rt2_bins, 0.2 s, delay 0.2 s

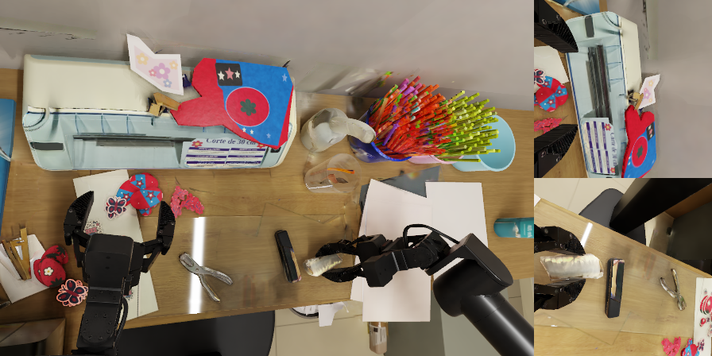R 215 -218 38, -15 48 -86, 96 28 -1, 38. L 373 213 168, 81 -15 -56, -17 -99 2, 105. Camera 316 197 842, 12 -33 -94, -4 -94 32

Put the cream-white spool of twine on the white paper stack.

0 135 107 136 127 129 108 255 128 128 128 128 128 128 0
